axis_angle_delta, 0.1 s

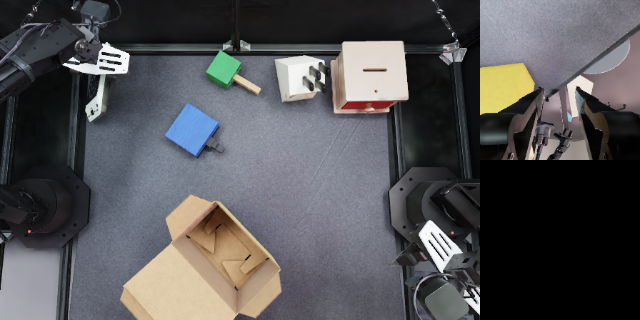R -120 -305 230, -28 38 -88, -81 -58 0, 34. L 313 325 112, 12 14 -98, 11 98 15, 42. Camera -3 -1 857, 14 0 -99, 0 -100 0

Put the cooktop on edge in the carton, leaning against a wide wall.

right position: 0.0 0.0 0.0; rotation: 0.02 -0.78 -0.63 0.1; gripper: 3.4
left position: -0.5 0.0 0.0; rotation: 0.71 -0.66 -0.22 11.2; gripper: 4.1
